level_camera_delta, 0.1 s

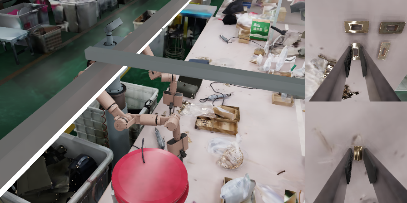R 170 1266 1168, 13 98 -16, -78 0 -63, 21. L 153 1273 1702, 0 100 0, -95 0 31, 17. Camera 1286, 0 56 83, 100 0 0

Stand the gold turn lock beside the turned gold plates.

R501500500500499500479 L500501500500500500511
